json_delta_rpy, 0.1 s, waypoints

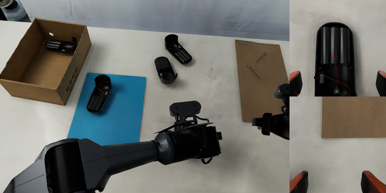R 289 -355 131, 39 -2 -92, -7 -100 -1, 69. L 265 -130 61, 38 -5 -92, 14 -98 11, 90. Camera -3 -25 722, 52 4 -85, 8 -100 0

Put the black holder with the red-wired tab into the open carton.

{"right": {"position": {"x": -0.5, "y": -0.9, "z": 0.2}, "rotation": {"roll": -0.2, "pitch": 0.0, "yaw": -0.1}, "grip": 0.70}, "left": {"position": {"x": 8.3, "y": 1.0, "z": -21.1}, "rotation": {"roll": 1.7, "pitch": 1.8, "yaw": 0.0}, "grip": 0.81}}
